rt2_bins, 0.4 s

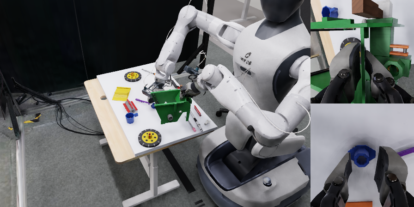R 409 -360 30, 36 14 -92, 36 -93 0, 31. L 350 -148 219, 28 -59 -75, -84 22 -49, 4. Camera 880 695 971, -32 -71 -63, -91 41 0

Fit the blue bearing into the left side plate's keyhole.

0 129 128 126 128 128 129 255 128 128 128 128 128 128 255
